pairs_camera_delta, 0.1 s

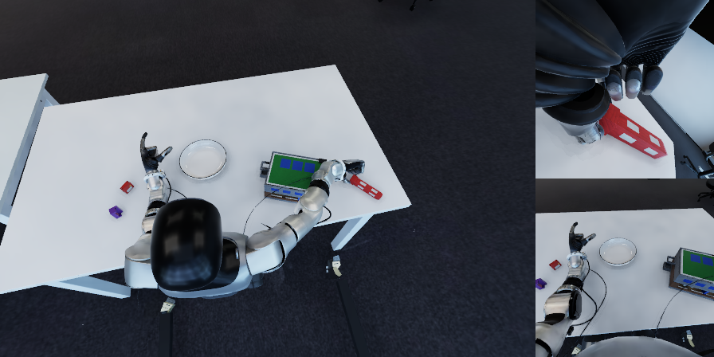R 313 -1 938, 43 71 55, -64 67 -37, 33, tips -13 -74 134, -13 -120 132, 0 -81 80, 14 -82 76, 29 -85 72. L -384 -128 899, 54 -82 20, -84 -51 20, 88, tips -18 37 135, -21 148 127, 0 80 79, 14 84 74, 31 84 74. Camera 831, 0 -50 -87

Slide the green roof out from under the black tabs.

R: position x=-1 y=+0 z=+0 rotation rx=-0.1 ry=-0.2 rz=-0.1 grip=+4 thumb thumb_x=+0 thumb_y=-1 thumb_z=+0 index index_x=+0 index_y=+1 index_z=+0 | L: position x=+0 y=+0 z=+0
